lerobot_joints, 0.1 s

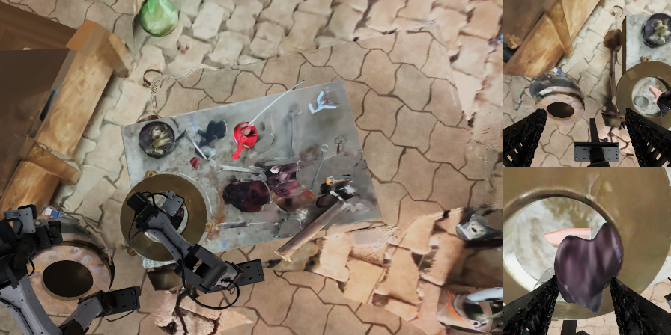R joints 38 101 70 -61 1 76, 241 -42 69, 0 -3 -100, -62 -79 2, 62. L joints 13 78 98 -84 5 11, 277 281 306, 45 2 -89, 1 -100 -2, 94. Camera 117 -317 1457, 18 -4 -98, -21 -98 0
{"right_j1.pos": 38.3, "right_j2.pos": 100.6, "right_j3.pos": 70.5, "right_j4.pos": -60.6, "right_j5.pos": 1.0, "right_j6.pos": 76.0, "right_grip.pos": 66, "left_j1.pos": 12.8, "left_j2.pos": 77.5, "left_j3.pos": 98.0, "left_j4.pos": -83.8, "left_j5.pos": 5.0, "left_j6.pos": 10.9, "left_grip.pos": 100}

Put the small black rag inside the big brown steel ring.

{"right_j1.pos": 39.4, "right_j2.pos": 104.2, "right_j3.pos": 69.7, "right_j4.pos": -55.3, "right_j5.pos": 1.6, "right_j6.pos": 77.7, "right_grip.pos": 23, "left_j1.pos": 12.8, "left_j2.pos": 77.5, "left_j3.pos": 98.0, "left_j4.pos": -83.8, "left_j5.pos": 5.0, "left_j6.pos": 10.9, "left_grip.pos": 100}
